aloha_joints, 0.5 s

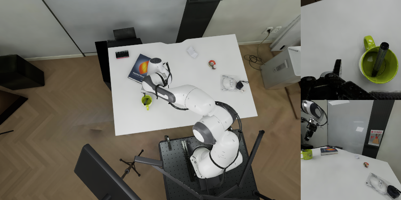R joints 12 30 15 -99 11 109 44, 493 312 214, -41 15 -90, 36 93 -1, 88. Camera 195 376 1469, 22 -4 -98, -17 -98 1
[0.210, 0.528, 0.265, -1.723, 0.189, 1.900, 0.769, 1.00]

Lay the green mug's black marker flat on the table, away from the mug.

[0.244, 0.645, 0.273, -1.617, 0.224, 1.924, 0.843, 1.00]
